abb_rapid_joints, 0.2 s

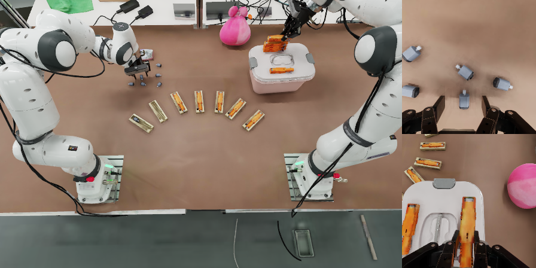R joints 5 16 -4 -103 27 117 -103, 629 -419 244, -2 37 -93, 100 3 -1, 24. L joints -6 30 -10 -118 10 149 140, 565 362 24, 0 0 -100, -28 96 0, 62. Camera -233 21 1052, 38 -1 -93, -2 -100 0
T_ROB_R: MoveAbsJ [5.3,16.2,-4.3,-103.2,26.5,117.2,-102.7], vmax, fine, tool0;
T_ROB_R: g_MoveTo 24.2;
T_ROB_L: MoveAbsJ [-6.5,29.8,-10.0,-118.4,10.0,148.9,139.7], vmax, fine, tool0;
T_ROB_L: g_MoveTo 62.0;

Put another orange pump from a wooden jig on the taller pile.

T_ROB_R: MoveAbsJ [4.9,15.8,-3.7,-104.5,28.8,117.8,-104.7], vmax, fine, tool0;
T_ROB_R: g_MoveTo 0.3;
T_ROB_L: g_MoveTo 62.2;
